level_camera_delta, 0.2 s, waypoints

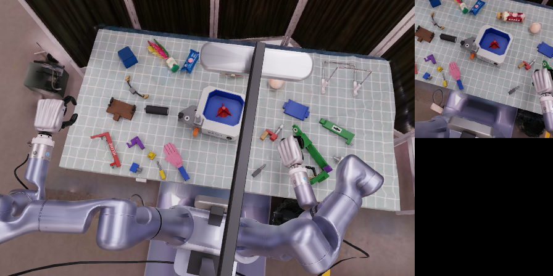R 331 1051 277, 35 90 26, -58 -1 82, 27, tips -28 94 111, -47 116 136, -41 79 80, -55 82 68, -71 77 58. L -438 893 364, 48 76 44, 5 -52 85, 28, tips 9 100 121, 30 120 148, 33 77 94, 46 80 80, 63 78 73. Camera 1177, 0 96 28, 100 0 0

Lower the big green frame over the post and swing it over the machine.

R502506496501504500507t500500499i500500500 L500500500500500500504t500500500i500499500
